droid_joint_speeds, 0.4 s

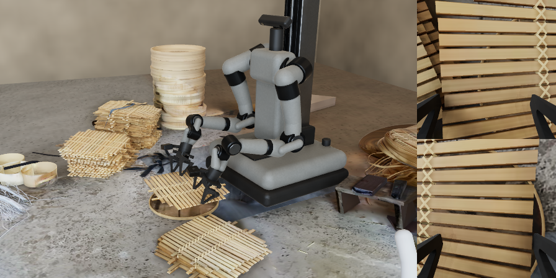R joints 27 2 -1 -129 11 75 4, 446 -139 112, 48 18 -86, -4 -97 -23, 90. L joints 17 9 -7 -121 14 74 -2, 474 106 117, 44 -28 -85, -16 -96 23, 90. Torso joints 11. Base. Camera 1236 1429 908, -49 -80 -34, -85 52 0

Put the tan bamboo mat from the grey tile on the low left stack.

[0.00, 0.00, 0.00, 0.00, 0.00, 0.00, 0.00, 0.01, 0.00, 0.00, 0.00, 0.00, 0.00, 0.00, 0.00, 0.01, 0.000, 0.033, 0.016, 0.095]
